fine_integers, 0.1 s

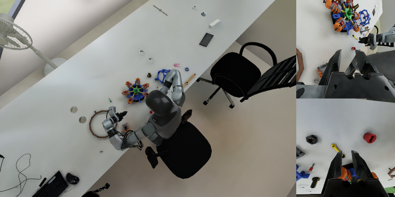R 137 -66 49, 7 10 -99, -6 99 10, 22. L 219 171 151, 6 -78 -62, -46 -57 68, 35. Camera -76 196 1235, 23 -20 -95, -68 -74 -1
13738,-6616,4896,-812,30612,1541,2187,21872,17130,15117,22034,-5058,3216,3461

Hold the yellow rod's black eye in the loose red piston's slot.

13999,-8228,4671,-4829,29446,1391,2101,21882,17128,15119,22035,-5065,3221,3500
